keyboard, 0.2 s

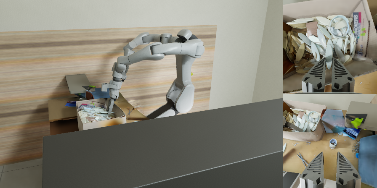R -225 691 1972, -38 89 -25, -57 -1 82, 59. L -238 754 1689, -23 97 -11, -26 5 96, 27. Camera 830, 0 34 94, 100 0 0

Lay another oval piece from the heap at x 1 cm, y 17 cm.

L> d4 r31 s11 e3 x4
